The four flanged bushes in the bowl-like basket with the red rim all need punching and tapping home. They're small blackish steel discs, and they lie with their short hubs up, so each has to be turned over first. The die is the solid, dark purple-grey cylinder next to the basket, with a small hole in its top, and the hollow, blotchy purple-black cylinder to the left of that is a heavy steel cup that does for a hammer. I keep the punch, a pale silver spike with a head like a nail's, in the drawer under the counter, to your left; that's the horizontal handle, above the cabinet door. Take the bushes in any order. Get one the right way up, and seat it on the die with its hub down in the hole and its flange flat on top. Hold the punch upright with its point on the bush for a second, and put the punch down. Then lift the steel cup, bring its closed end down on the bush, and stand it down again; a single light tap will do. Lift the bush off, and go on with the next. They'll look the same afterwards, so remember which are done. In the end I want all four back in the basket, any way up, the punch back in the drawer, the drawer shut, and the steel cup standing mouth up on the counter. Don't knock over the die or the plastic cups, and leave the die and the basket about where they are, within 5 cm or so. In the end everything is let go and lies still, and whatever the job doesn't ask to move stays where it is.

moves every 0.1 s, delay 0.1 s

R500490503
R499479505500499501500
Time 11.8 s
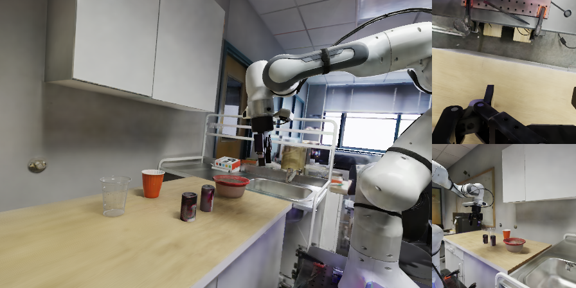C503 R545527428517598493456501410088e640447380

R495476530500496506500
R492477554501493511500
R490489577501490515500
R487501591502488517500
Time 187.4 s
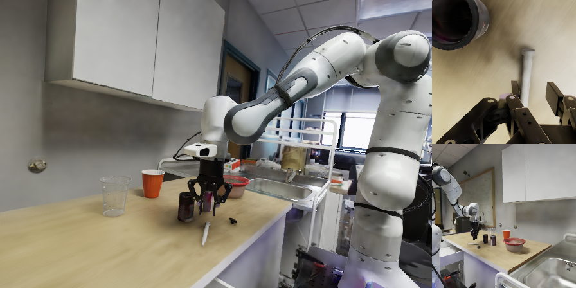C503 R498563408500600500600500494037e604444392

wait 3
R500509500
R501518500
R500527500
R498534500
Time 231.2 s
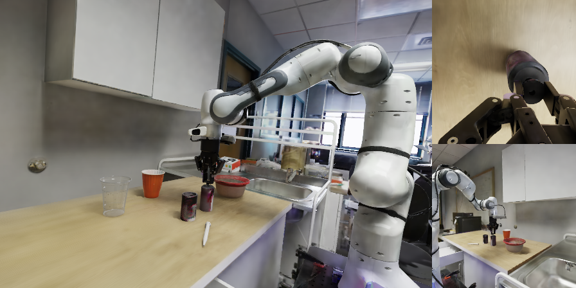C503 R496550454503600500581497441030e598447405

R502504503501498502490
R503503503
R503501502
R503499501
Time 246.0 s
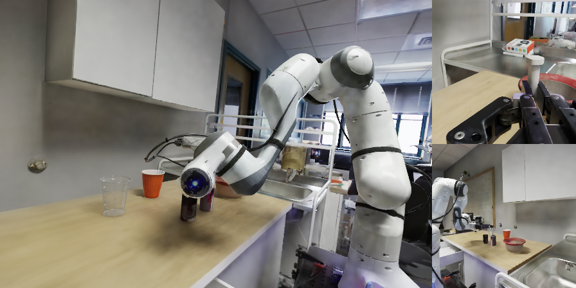C503 R495531454506503600600501494012e581453405

R510472450483501504490
R514484427477501506490
R515493415475501506490
R516502411474501507490
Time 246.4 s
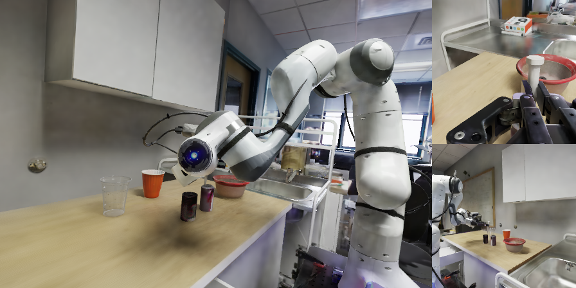C503 R495529440507523597600505492012e588449398

R515509412473501507490
R514515415473502507490
R513518416473503508490
R512521416473504508490
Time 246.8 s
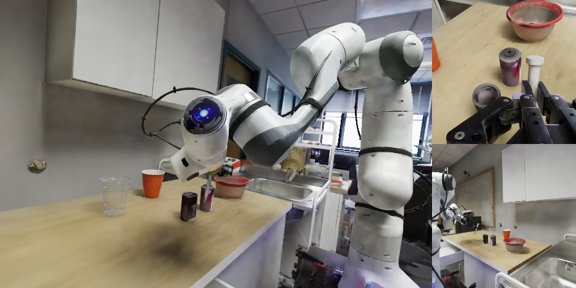C503 R499535412506551586599509488012e594447390

R512523416473505508490
R512524416473505508490
R512525416474505508490
R511526416474506507490
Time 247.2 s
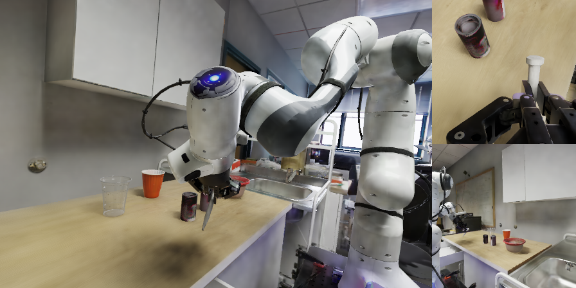C503 R501546385505575566597512479012e596446387

R511527417475506507490
R512532417474506506490
R512536417474506505490
R513541418474507504490
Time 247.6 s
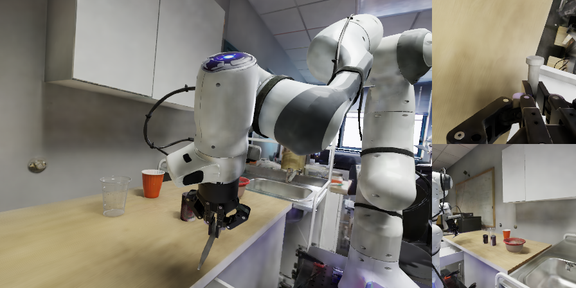C503 R504555358503590543595511470012e596447386

R512543419474507503490
R512547420474507502490
R512550421474506502490e465513511
R511554437479505501490e459518510
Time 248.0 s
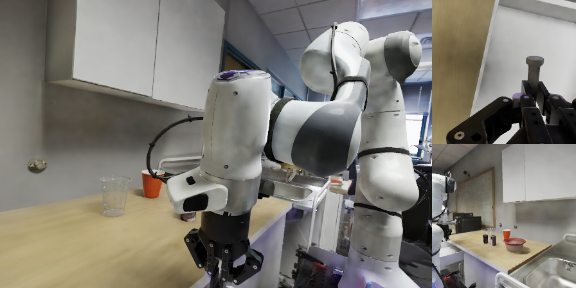C503 R506569334501599517592506461012e589449389

R509557453484504500490
R504559474491502501490
R500560487495500501490
R498552494
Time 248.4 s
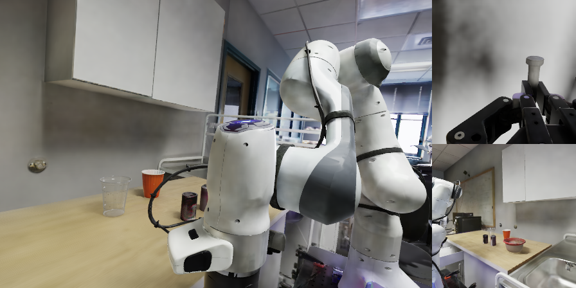C503 R509587320501600501590499456012e575455392

R497543496
R496532496
R493524495499499503490
R492516494500499503490
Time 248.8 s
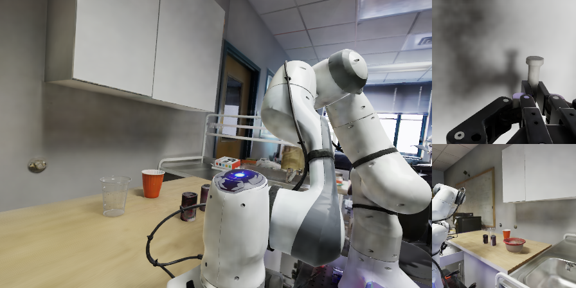C503 R511604320503600500590497456012e565463392

R491512495500499503490
R491507495500499504490
R491505496499499504490
R491503496499499504490
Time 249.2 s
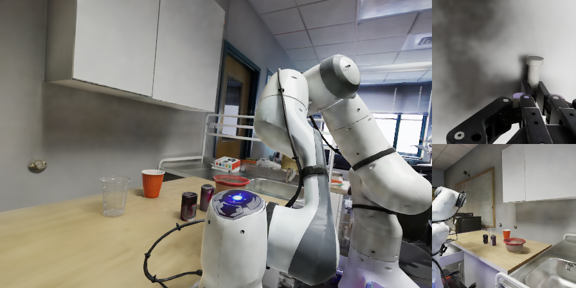C503 R511610320504600500589497455013e560467391

R491501497499498503490
R493501497499498503490
R494501498499498503490
R494501498
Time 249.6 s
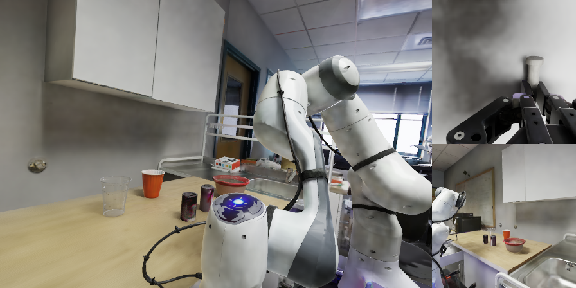C503 R510611319502600500589498455013e560468390

R495501498
R495501498
R495501499
R495501499
R495501499
R495498499
R495496499
R495496499499499502517
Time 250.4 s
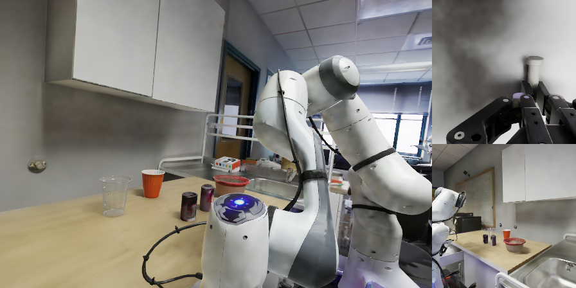C503 R510611319502600500590499456013e560468390

R495496499499499502517
R495484499499499502517
R495471498499499502509
R495449499
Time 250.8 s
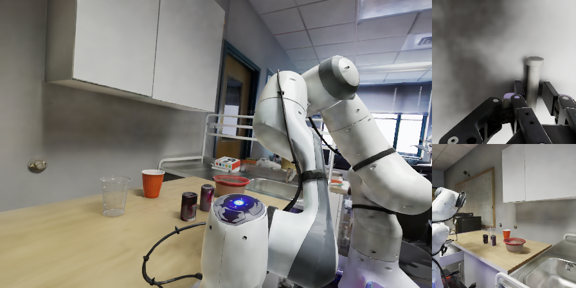C503 R510611319502600500589498455029e560467390

R496429501
R497415507502497502500
R499410511503497503500
R516425493509498511500
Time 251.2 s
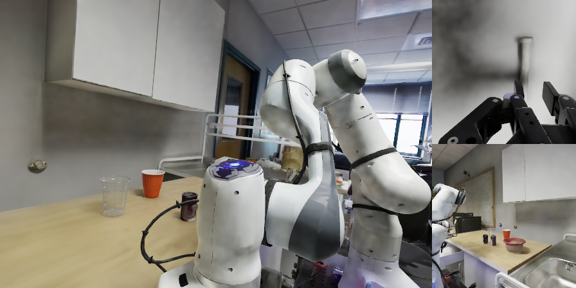C503 R508596315503600496589496454030e566462392

R533441474515500519500
R551464454521502526500
R559477444524504531500
R556487440524505536500
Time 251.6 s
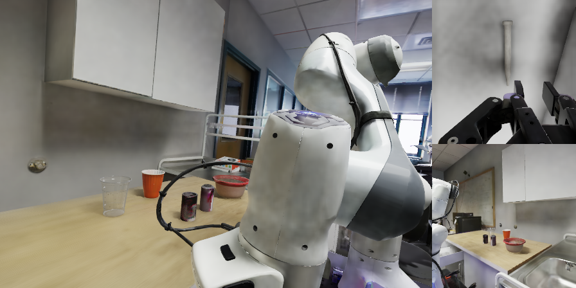C503 R517581304488599508587514453030e578455383

R547491437523506538500
R535499434521506538500
R529510431519507537500
R513528440517507533500
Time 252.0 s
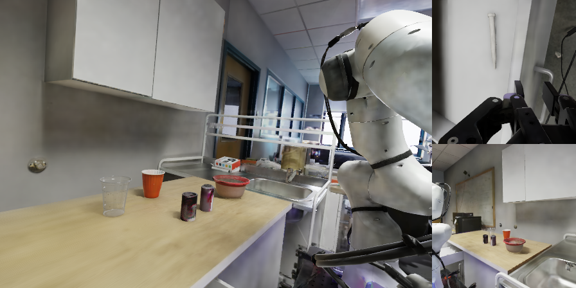C503 R535579285453582533571557459030e582460362

R499543450516507531500
R480545474512506521500
R468540494508505513500
R462526507504504505500
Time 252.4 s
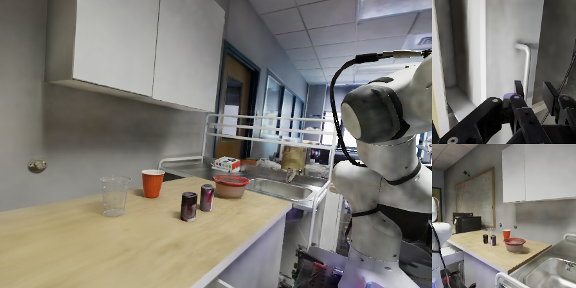C503 R539593273433558546548582468030e580479338

R462512512501503502500
R470501510
R478498506
R488495501
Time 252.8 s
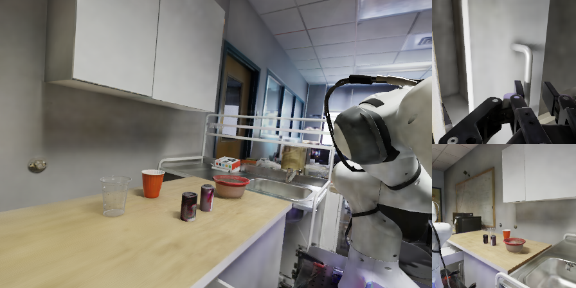C503 R528601278432553550543585469030e576488334

R494494498e502491504
R498493497
R499492497
R500490497
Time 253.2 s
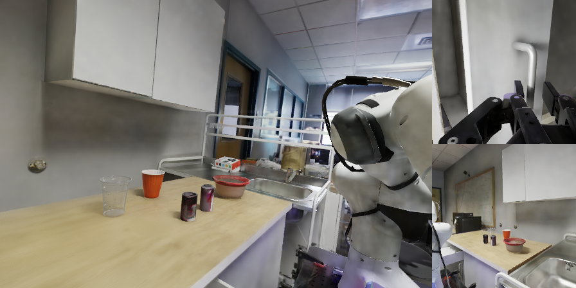C503 R526602278432554550543584468030e575488335

R500489497
R500489498
R500490499
R501492501
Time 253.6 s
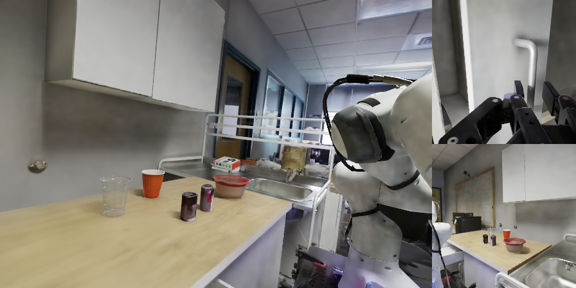C503 R526601277432554549543584467030e575487335

R502496503
R502499504
R501501504
R500501502
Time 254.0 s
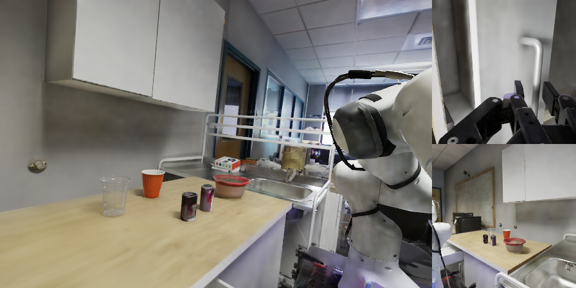C503 R526600277432555549544584467030e576486336

hold
hold
hold
R500500499500500500470
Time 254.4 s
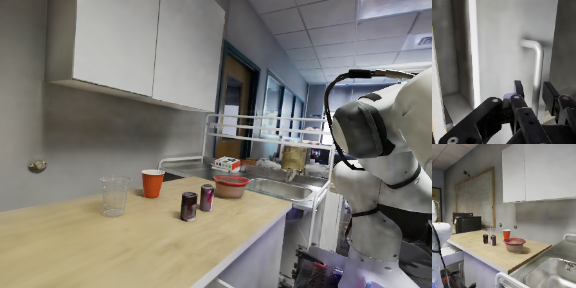C503 R526600278432555549544584468030e576486336

R500500499500500500470
R500500499500500500473
R500499500500500500482
R488495508501500501491
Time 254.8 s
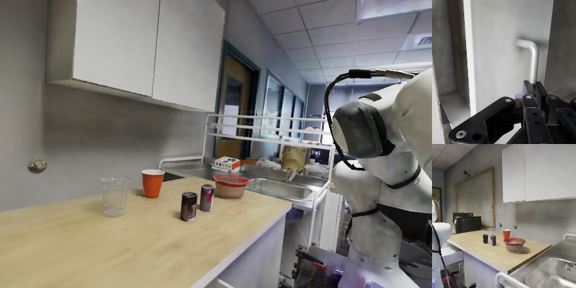C503 R527601277433556548545583467009e576485336

R479495515501500501491
R462496527501500501491
R446496538
R435496546
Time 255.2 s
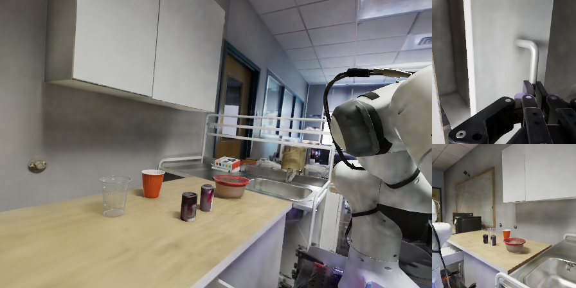C503 R524601280433556549546583467009e575485337

R429496550
R429496551
R432497549
R436497546
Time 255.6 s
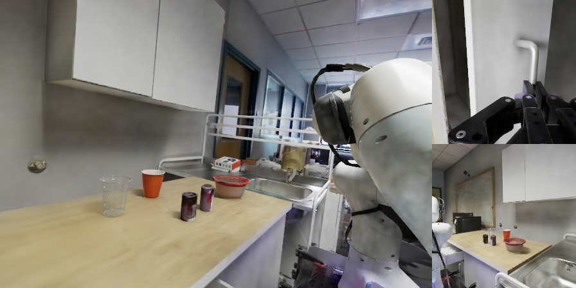C503 R505601293434556550545583467009e570482344

R439497544
R446497539
R451497536
R460497530
